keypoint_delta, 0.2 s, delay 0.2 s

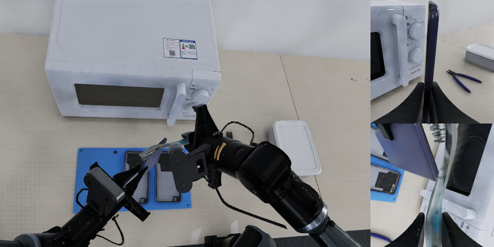R 125 555 233, -30 81 50, -32 -58 75, 15. L 36 661 194, 64 16 75, 76 1 -65, 6. Camera 867, 19 88 43, 98 -21 0

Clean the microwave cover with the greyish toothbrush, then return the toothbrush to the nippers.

R495519497496490515505508491 L500500500495500505504500497
